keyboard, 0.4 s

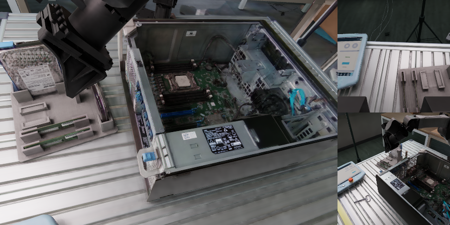R -113 283 235, -64 66 -39, -40 14 90, 19. Camera 476, 15 80 58, 98 -18 0

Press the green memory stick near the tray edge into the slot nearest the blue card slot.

> a25 f38 s11 i2 q1
